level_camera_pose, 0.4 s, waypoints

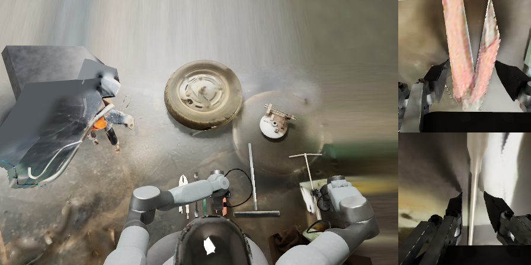R 596 1599 297, -1 99 13, -100 0 -8, 28. L 110 1592 278, 10 99 1, -99 10 2, 61. Camera 1612, 0 93 37, 100 0 0
R649900324499599513400500492028 L527898319510599501401510502061

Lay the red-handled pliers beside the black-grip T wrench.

R649900324499599514400500492000 L528898319510599501401510503076
